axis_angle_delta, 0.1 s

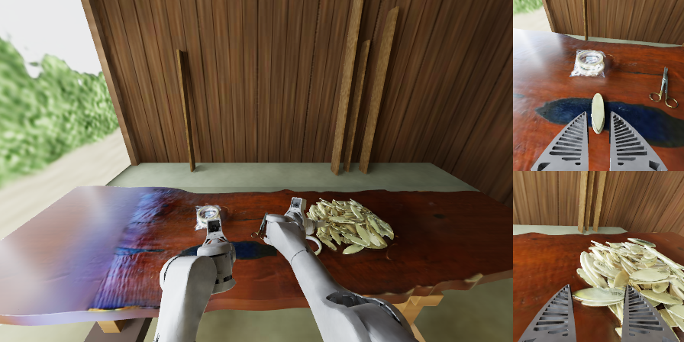R 738 -217 32, 68 -54 -50, -50 -84 22, 92. L 562 161 57, 72 17 -67, 23 -97 0, 38. Base. Camera 41 23 638, 89 0 -46, 0 -100 0

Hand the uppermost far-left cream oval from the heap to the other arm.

right position: -0.5 0.3 0.1; rotation: 0.31 -0.77 -0.56 0.2; gripper: 8.6
left position: 0.0 0.0 0.0; gripper: 3.8
base: 0.0 0.0 0.0
